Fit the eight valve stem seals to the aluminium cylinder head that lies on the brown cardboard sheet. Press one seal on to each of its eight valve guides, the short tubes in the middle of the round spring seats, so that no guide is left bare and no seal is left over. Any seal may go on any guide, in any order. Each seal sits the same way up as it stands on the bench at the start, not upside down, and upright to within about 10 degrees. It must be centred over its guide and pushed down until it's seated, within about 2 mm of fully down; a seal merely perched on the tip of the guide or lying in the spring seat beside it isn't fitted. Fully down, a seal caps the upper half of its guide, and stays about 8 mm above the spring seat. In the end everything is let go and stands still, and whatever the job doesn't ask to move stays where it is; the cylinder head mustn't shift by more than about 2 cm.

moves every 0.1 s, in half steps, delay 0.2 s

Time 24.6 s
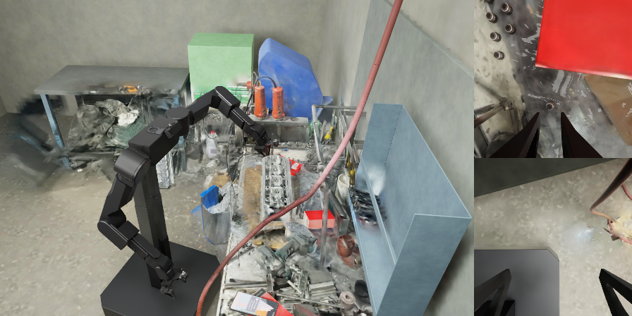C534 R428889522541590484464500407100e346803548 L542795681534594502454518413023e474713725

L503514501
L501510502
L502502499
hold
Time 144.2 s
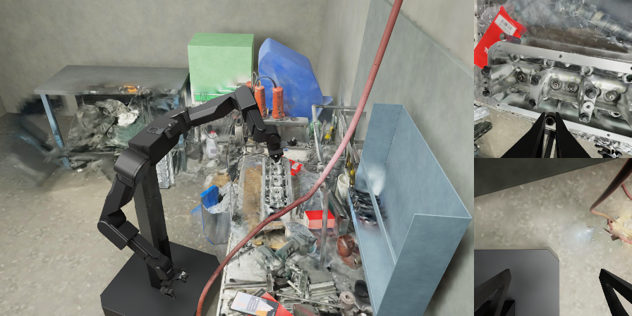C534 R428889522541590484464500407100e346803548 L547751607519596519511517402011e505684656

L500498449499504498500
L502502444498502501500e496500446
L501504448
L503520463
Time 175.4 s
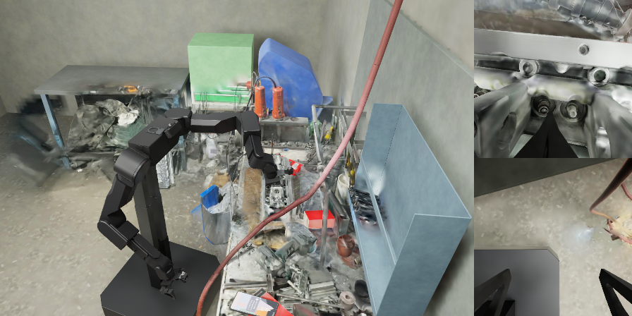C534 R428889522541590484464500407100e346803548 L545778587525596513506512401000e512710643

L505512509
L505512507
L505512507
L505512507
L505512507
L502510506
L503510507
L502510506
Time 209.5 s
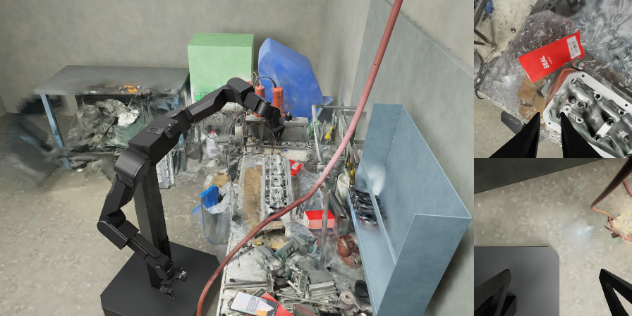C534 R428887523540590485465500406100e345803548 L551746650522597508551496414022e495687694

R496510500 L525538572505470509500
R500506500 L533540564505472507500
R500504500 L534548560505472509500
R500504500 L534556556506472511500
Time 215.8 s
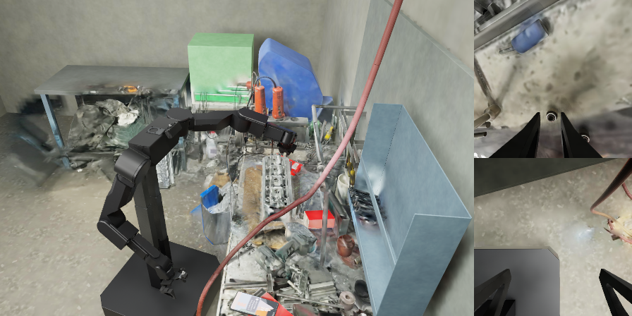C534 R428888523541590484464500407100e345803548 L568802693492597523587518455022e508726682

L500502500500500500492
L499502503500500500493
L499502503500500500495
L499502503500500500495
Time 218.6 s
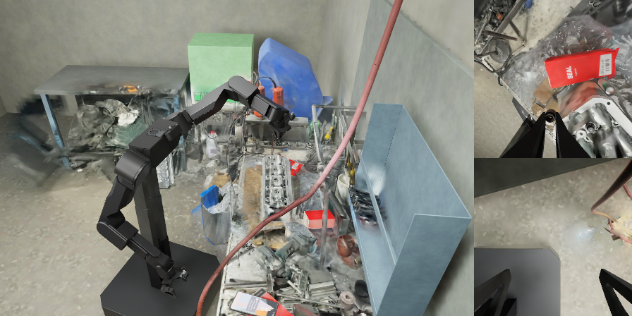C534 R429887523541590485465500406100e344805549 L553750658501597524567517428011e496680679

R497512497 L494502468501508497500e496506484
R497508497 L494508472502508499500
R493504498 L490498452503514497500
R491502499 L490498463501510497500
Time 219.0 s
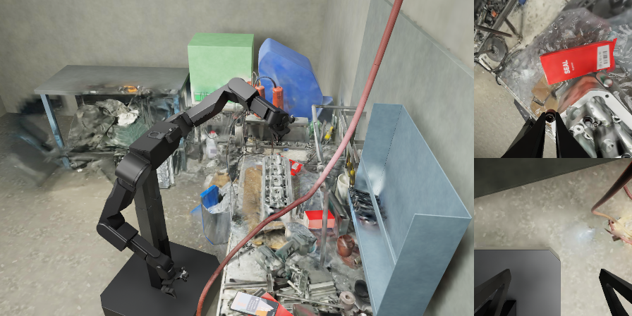C534 R429888523541590485465500406100e343808549 L552751654502597525564518425011e496681676

R497502497 L491500448503514497500e504500473
R498508494 L494502438501516497500
R496506495 L491500420501520497500
R492504497 L491500443502514499500
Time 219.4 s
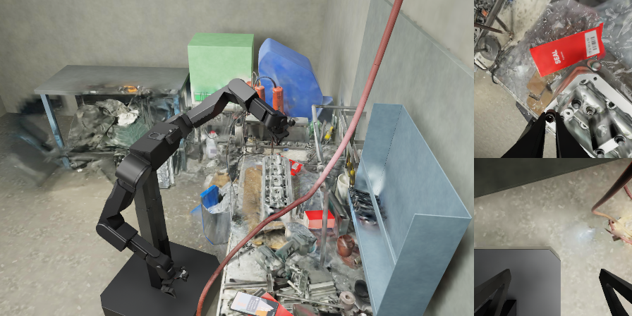C534 R429888523541590485465500406100e342809549 L551750645504597525558518420011e497681672

R492504497 L493500447502514499500
R492504497 L494500440502516499500
R492504497 L492500422502520499500
R494502496 L495498442501514497500
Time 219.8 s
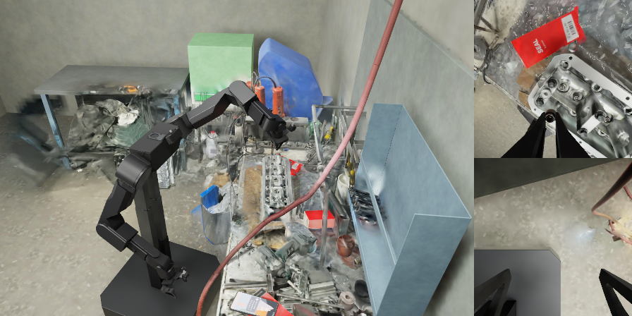C534 R429888523541590485465500406100e342809549 L550750634507597524549518415011e498681666

R496502495 L495498448501514497500e514514475
R497502497 L497500441502516499500e516516470
L483510423500518504500
L491504442502514499500
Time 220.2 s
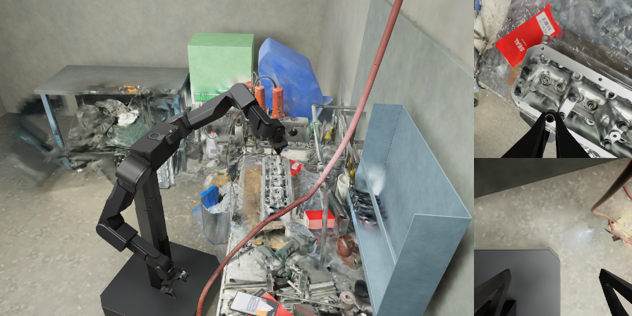C534 R429888523541590484464500407100e342809549 L550749622512596524540518410011e500682658

L496496444501514497500
L499496441499516498500
L497496426501518497500
L496498444501514497500
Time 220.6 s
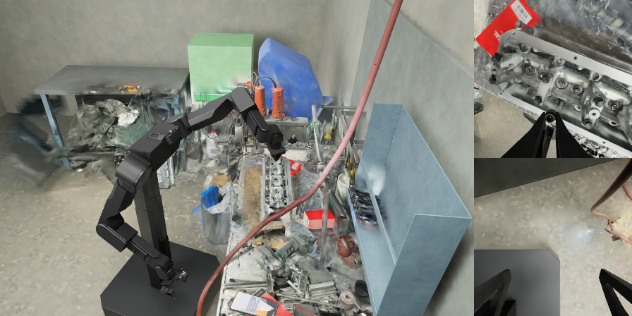C534 R429888523541590484464500407100e342809549 L547750610513596523529519406011e501683651

L499498447501510497500e504506464
L499498441499512498500
L495502425498514501500
L492498441500512500500
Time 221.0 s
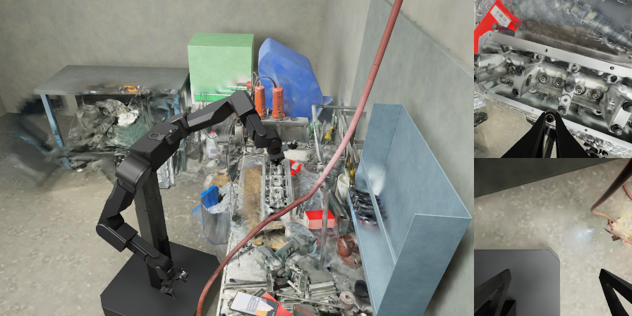C534 R429889523541590484464500407100e342809549 L547750598517596523519520404011e501684642

L496496446499508498500
L499498441499508498500
L495500425500508500500
L493500443500506500500
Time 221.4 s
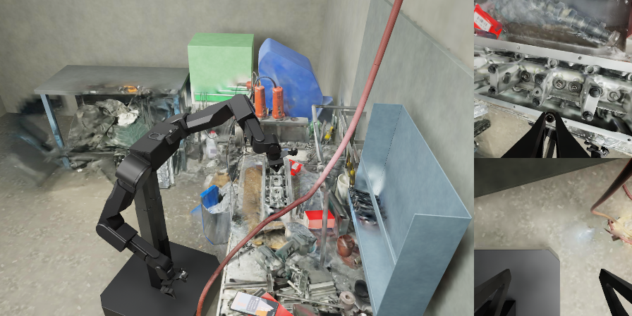C534 R429889523541590484464500407100e342809549 L546750586519596521511520403011e500685633

L500502449499504498500
L503504445
L500504451499500498500
L497524458
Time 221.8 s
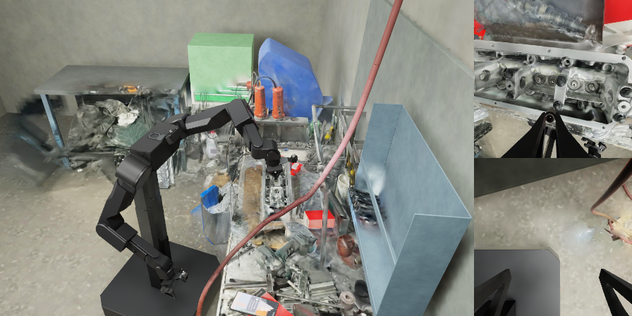C534 R428889523541590484464500407100e342809549 L544750574519596520506519402011e498686623

L504544477
L509568495
L506568504
L501558508
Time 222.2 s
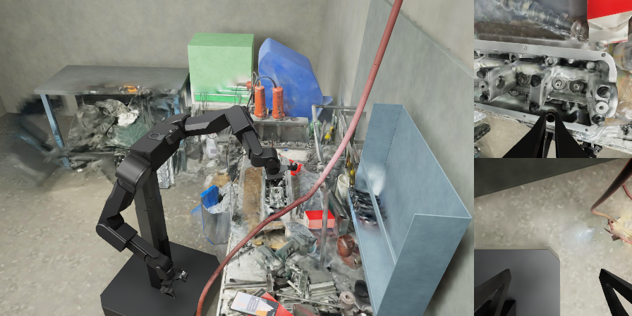C534 R428889523541590484464500407100e342809549 L543757567520596520504519402009e497691616

L502546512
L506538515
L505532513
L502526510
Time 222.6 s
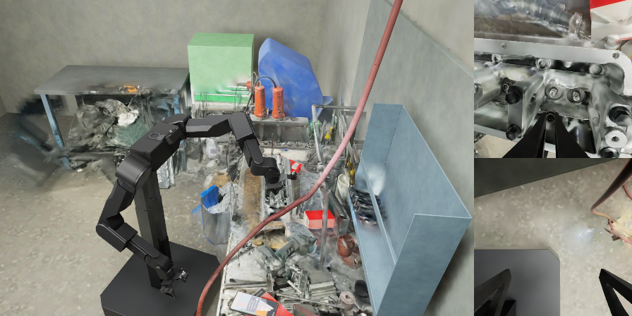C534 R428889523541590484464500407100e342809549 L544768567520596519504519402009e501700616

L503514507
L503510507
L505510509
L504516509
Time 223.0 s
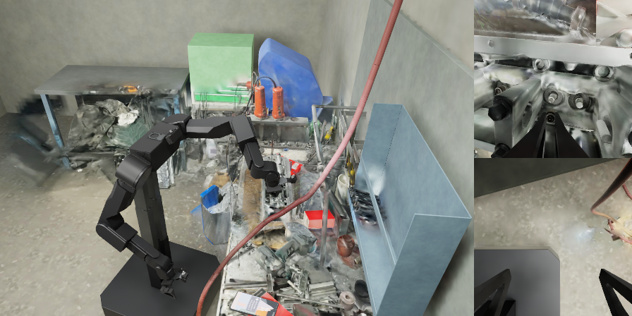C534 R428889523541590484464500407100e342809549 L544772568519596519504519402009e503703617

L504514509
L503512507
L505510507
L503510507
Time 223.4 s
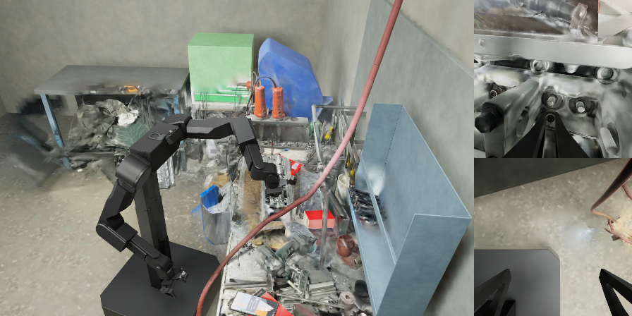C534 R428889523541590484464500407100e342809549 L544775568519596519504519402009e503705617

L504506509
L505502507
L505498507
L505498507
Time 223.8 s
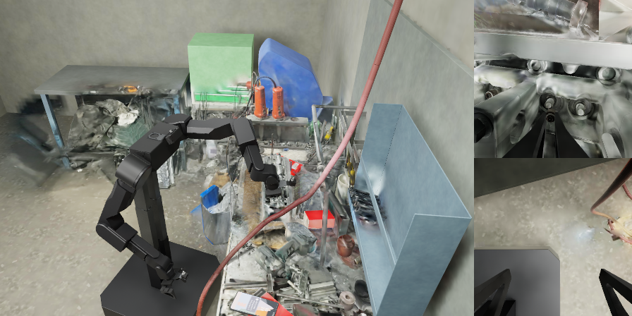C534 R428889523541590484464500407100e342809549 L544777568519596519504519402009e504706617

L505498507
L505498507
L504500505
L503500503
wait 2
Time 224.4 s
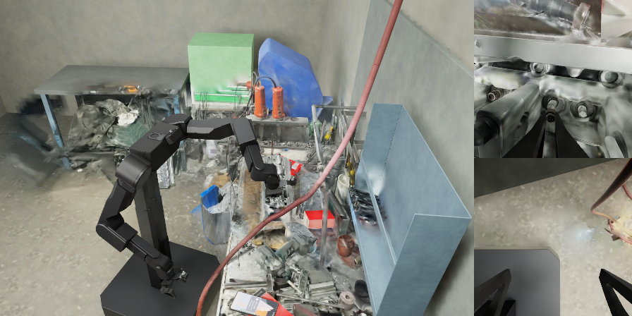C534 R428889523541590484464500407100e342809549 L544777568520596520505519402009e504706617

L501502504
L504502505
L504504505
L503506503
L500506500
L500506500
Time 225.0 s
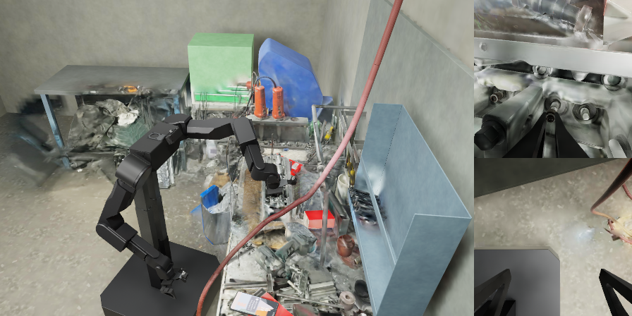C534 R428889523541590484464500407100e342809549 L545776569520596520505519402009e504706618

L500504500
L500504500
L500504500
L499504498
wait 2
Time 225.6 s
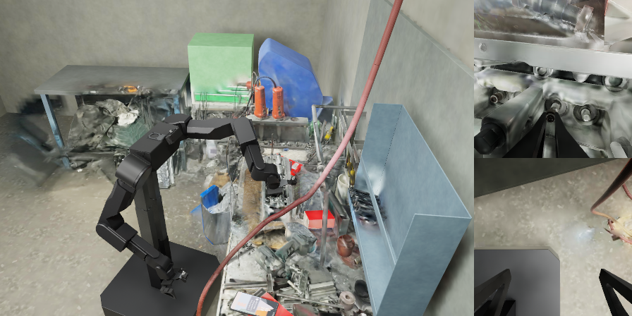C534 R428889523541590484464500407100e342809549 L545777569520596520506519402009e504707618

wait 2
L500502496
L500504496
L501508497
L500510500
L499510498
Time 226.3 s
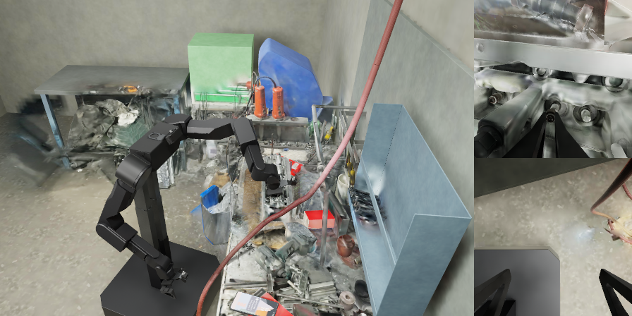C534 R428889523541590484464500407100e342809549 L545777569520596520505519402009e504707618

L499508498
L498506501
L500506500
L499506496
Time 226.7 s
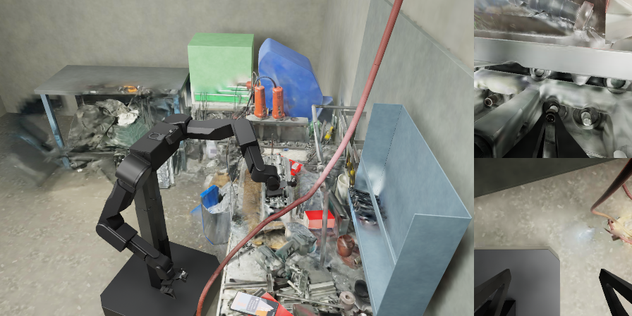C534 R428889523541590484464500407100e342809549 L545779569520596520505519402009e505708618

L499504498
hold
hold
hold
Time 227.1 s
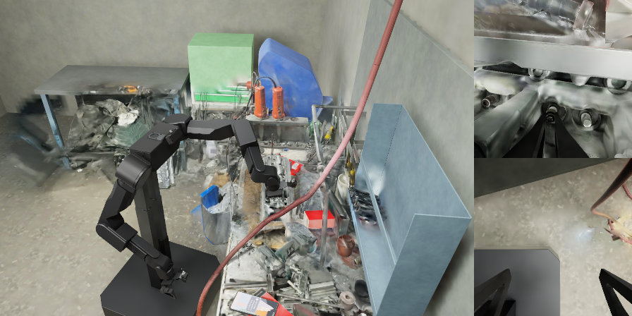C534 R428889523541590484464500407100e342809549 L545780569520596520505519402009e505709618

L499498498500500500514
L500498500
L501492502
L503484503502498499493
L503474501502498499495
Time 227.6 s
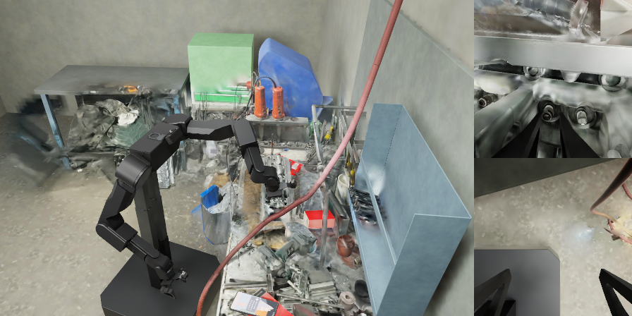C534 R428889523541590484464500407100e342809549 L544780568520596519503519402020e505709617

L506466500501498497495
L508458493
L506458487
L502472489
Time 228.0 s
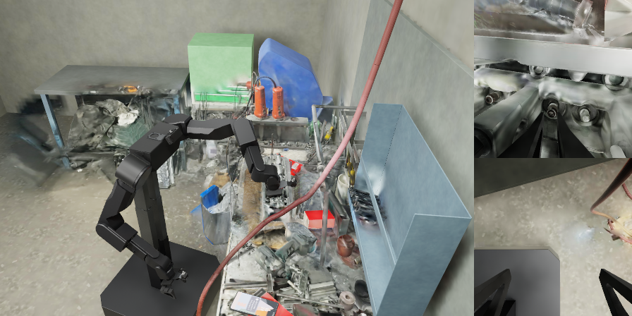C534 R428889523541590484464500407100e342809549 L545777569519596520505520402014e504707617

L502482493
L503488497
L503488497
L503488497
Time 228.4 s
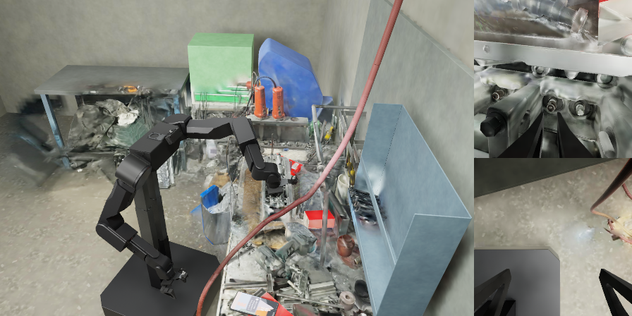C534 R428889523541590484464500407100e342809549 L545774568519596520505520402014e503705616

L500490496
L499494496
hold
hold
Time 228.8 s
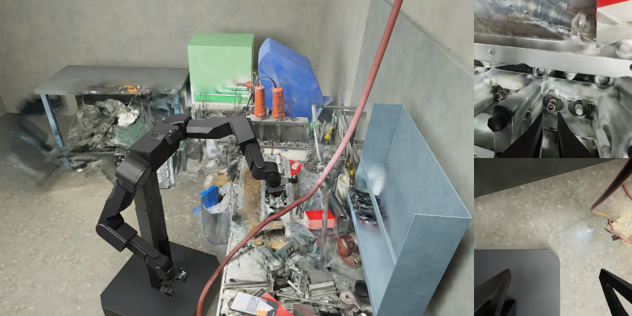C534 R428889523541590484464500407100e342809549 L545773568520596520505520402014e503704616

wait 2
L499490498500500500510
L499478496500500500510
L500450494499502498506
L499432492
L501416497
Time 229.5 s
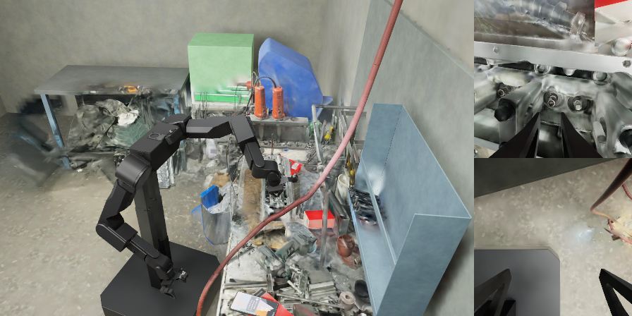C534 R428889523541590484464500407100e342809549 L545770567520596520505520402023e501701615

L500414500
L503434525
L505456547
L504486571498502501500
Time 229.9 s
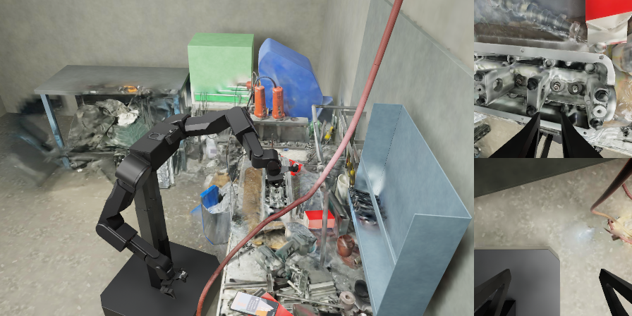C534 R428889523541590484464500407100e342809549 L544754566521596520504519402023e497691616

L510502586498502501500
L503506580497504503500
L498504572496508501500
L499502571494510502500
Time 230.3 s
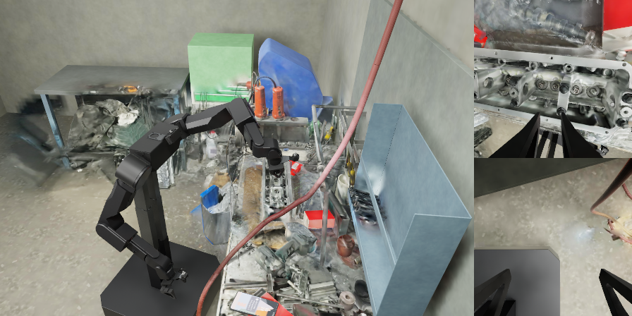C534 R428889523541590484464500407100e342809549 L546750579522596519503519402023e499686628

L502502578494510502500
L502502555496506500500
L499502552496508500500
L498500556493514498500
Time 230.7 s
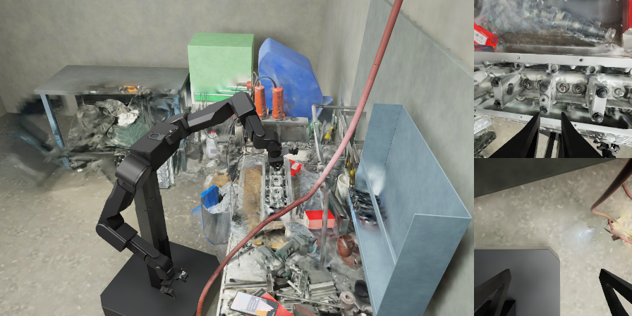C534 R428889523541590484464500407100e342809549 L547750593521597515499516401023e502685645

L500500577491514499500
L505500562494506500500
L502500555496508500500
L500500556495514498500
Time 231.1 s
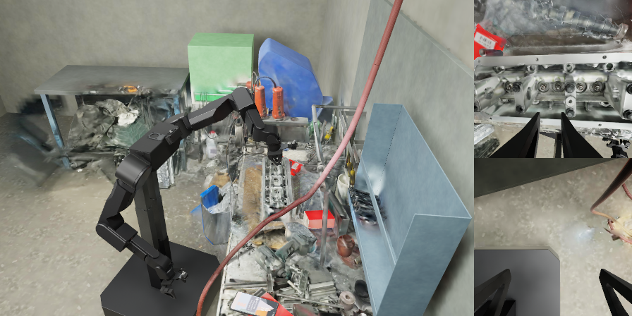C534 R428889523541590484464500407100e342809549 L548750604522597509492511401023e502686660

L503502580492512497500
L506504566495506498500
L501506558496508500500
L501502558495514498500
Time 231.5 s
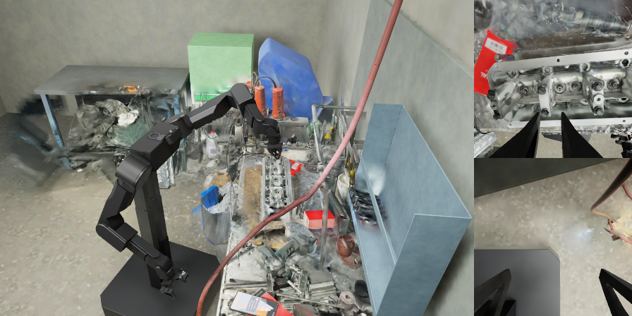C534 R428889523541590484464500407100e342809549 L549750616523597503485507401023e499687674

L503502582491510499500
L504504567496504500500
L501506559496506500500
L501504558495514498500
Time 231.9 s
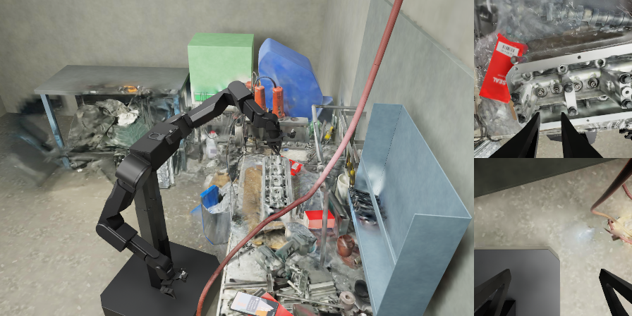C534 R428889523541590484464500407100e342809549 L550750627524597497477503403023e495689688

L503502582493510498500
L504506567
L503506559494504500500
L507504562493512498500
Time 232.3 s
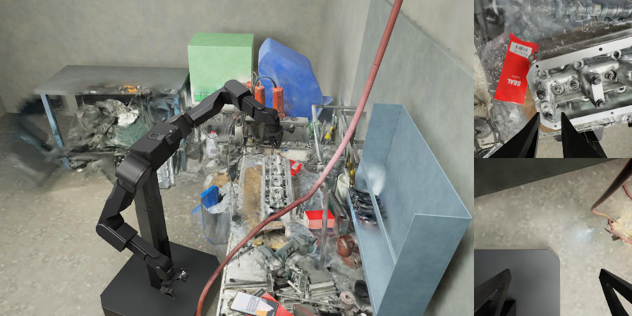C534 R428889523541590484464500407100e342809549 L551750638524597492470499405023e490692699

L512504587490506497500
L512506570493498498500
L517514560496502500500
L522518558495510498500
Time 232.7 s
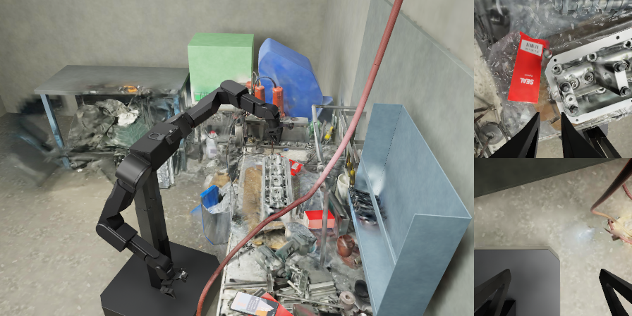C534 R428889523541590484464500407100e342809549 L552751649523596485462495408023e484697709

L531528580493506498500
L522530569
L526542556497498503500e499534515
L533550547496508501500e507536508
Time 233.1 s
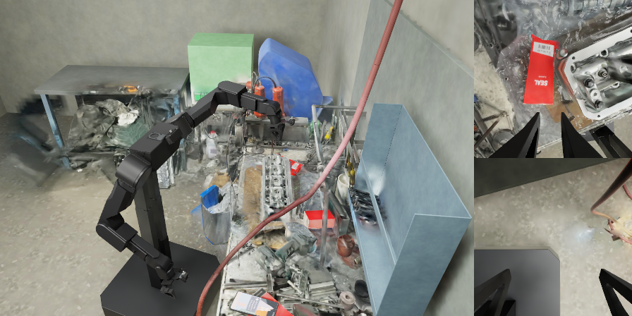C534 R428889523541590484464500407100e342809549 L555752659523595479454492411023e481700714

L542556559493506503500
L531540554
L532536556496498500500
L536544549493506498500
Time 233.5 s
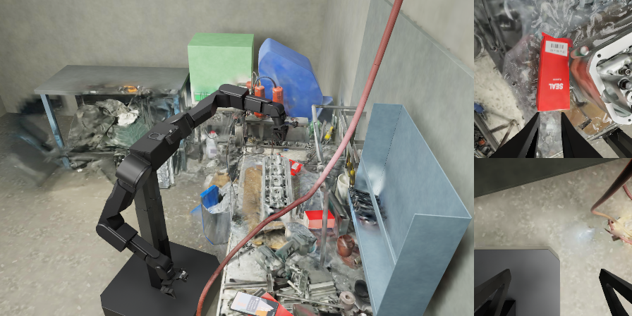C534 R429889523541590484464500407100e342809549 L561759667521595476448489415023e482705715

L542560561494502502500
L531544548
L528546534499500503500
L528556530496506501500
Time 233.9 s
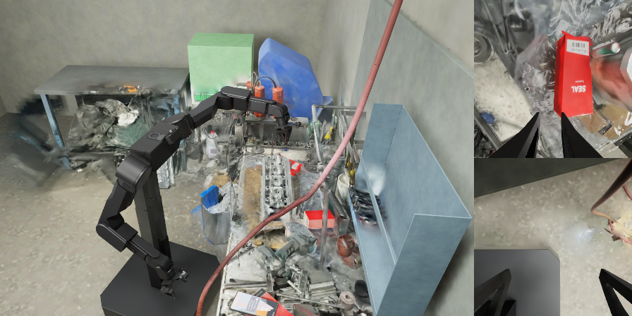C534 R429889523541590484464500407100e342809549 L568766676521593471444487418023e485708714

L532576544499502503500
L524580540
L513584529499496503500
L501568515
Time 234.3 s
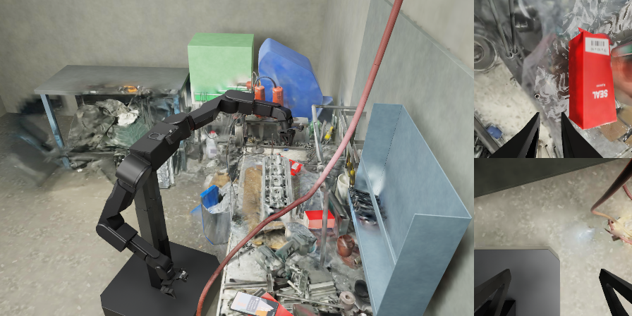C534 R429889523541590484464500407100e342809549 L573775680520592467440485421023e490712709

L497558510
L498548505
L495552504
L493548505e506530498
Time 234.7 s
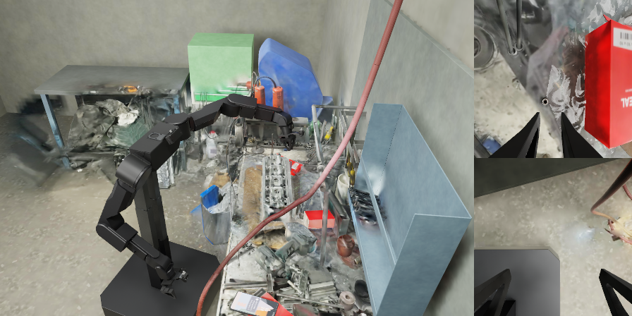C534 R429889523541590484464500407100e342809549 L575784682520592466441483421023e493717706

L495542504e504528499
L496538501
L497526503
L496524501
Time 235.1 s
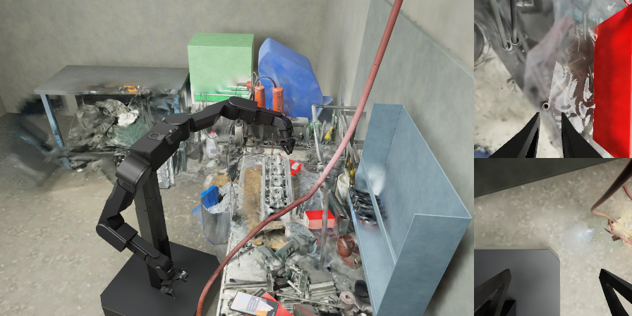C534 R429889523541590484464500407100e342809549 L574791683519592466441483421023e494720706

L496526501
L494530502
L494524502
L496524501
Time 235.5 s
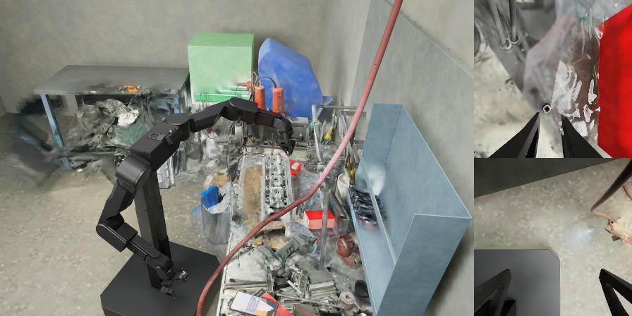C534 R429889523541590484464500407100e342809549 L575793683519592465441483421023e495721705

L496528501
L494532502
L493526503
L493518505
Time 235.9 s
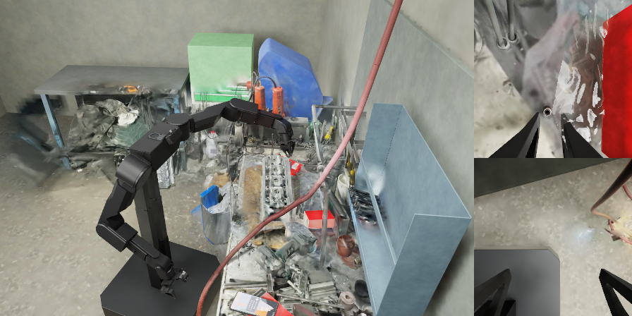C534 R429889523541590484464500407100e342809549 L575796682520592465441483421023e496722704

L493516505
L495514504
L493516505
L493516505
L495512504
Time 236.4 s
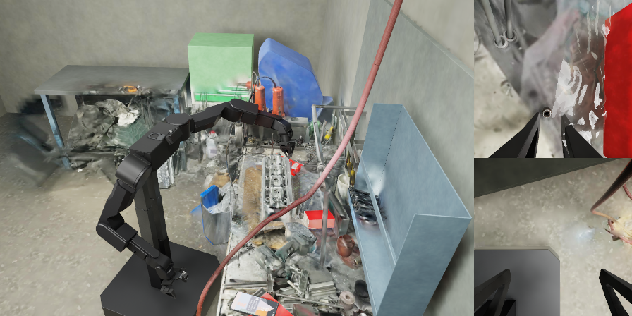C534 R429889523541590484464500407100e342809549 L575797682519592465441483421023e496723704

L499504503
hold
hold
hold
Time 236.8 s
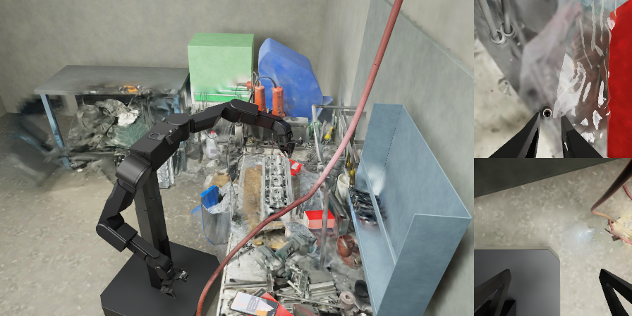C534 R429889523541590484464500407100e342809549 L574798682519592466441483421023e496724704

hold
L501506502
L501510502
L502514499
L503516497
L502516495
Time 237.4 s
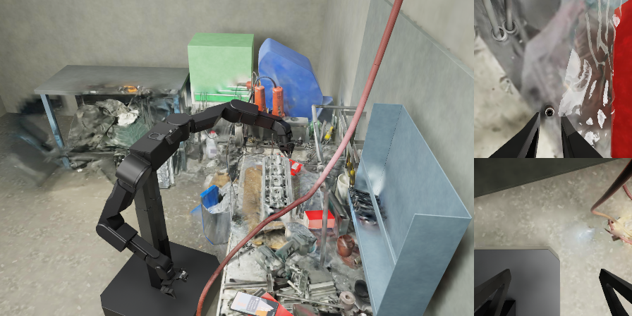C534 R429889523541590484464500407100e342809549 L574799683519592466442483421023e496724704

L500516496
L501508497
L501504497
L500502496
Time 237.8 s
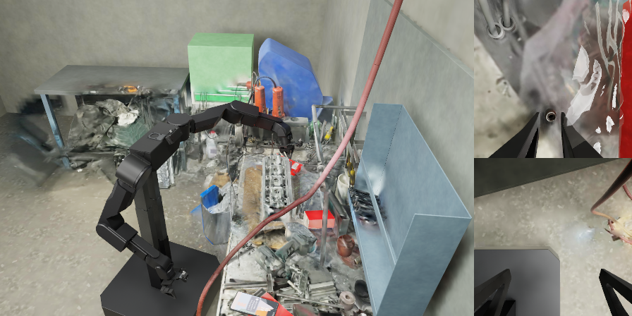C534 R429889523541590484464500407100e342809549 L574802683519592466441483421023e497725703

L500502496
L500502496
L500502496
L500502496
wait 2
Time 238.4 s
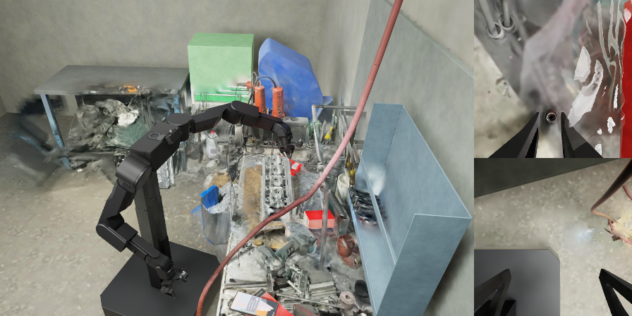C534 R429889523541590484464500407100e342809549 L574802683519592466441483421023e497726703

hold
L499502498500502500495
L499504498500502500495
L500502500500500500492
L499504503500500500492
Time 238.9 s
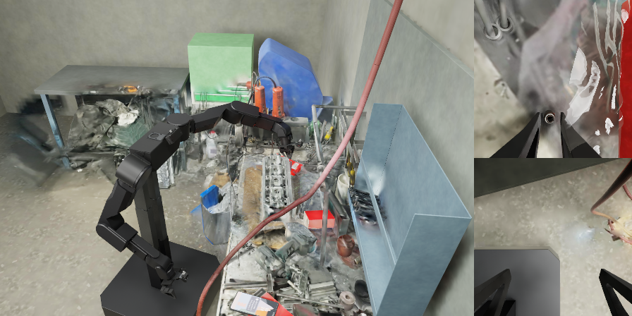C534 R429889523541590484464500407100e342809549 L574802683519592466441483421020e497726703

L500504504500500500493
L500504504500500500495
L500504504501500502495
L500504504501500502495
